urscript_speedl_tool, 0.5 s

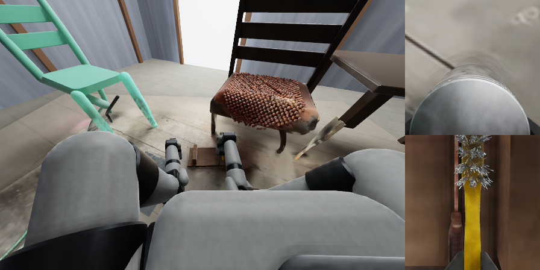R 133 654 470, 0 94 33, 100 0 1, 9. L -190 724 484, -5 94 34, 99 0 14, 53. Base. Camera 683, 0 72 70, 100 0 0

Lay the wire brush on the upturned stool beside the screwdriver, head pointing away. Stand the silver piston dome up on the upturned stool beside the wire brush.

speedl(in_tool([0.028, -0.103, 0.015, 0.01, 0.03, 0.01]), a=5) # right
rq_move(255) # right
speedl(in_tool([0.000, 0.000, 0.000, 0.00, 0.00, 0.00]), a=5) # left
rq_move(222) # left
set_base([0.000, 0.000, 0.003])
